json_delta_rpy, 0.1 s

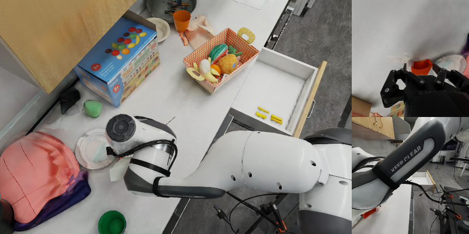R 673 371 32, 18 -3 -98, 48 87 6, 88. Camera 348 439 906, 34 -29 -89, -65 -76 0

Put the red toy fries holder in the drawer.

{}
